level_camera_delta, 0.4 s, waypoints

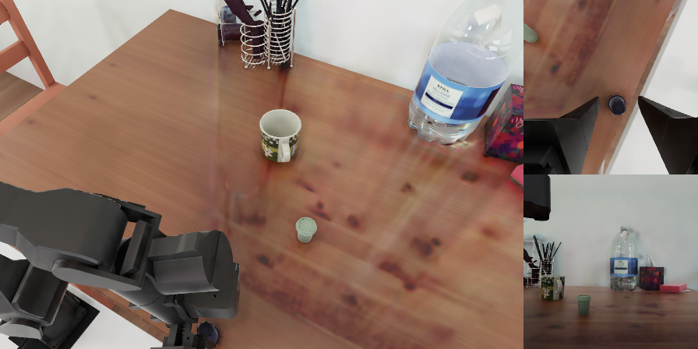R -69 542 168, 38 93 -3, -6 -1 -100, 51. Camera 616, 0 79 62, 100 0 0

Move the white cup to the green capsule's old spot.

R492501499500500500499
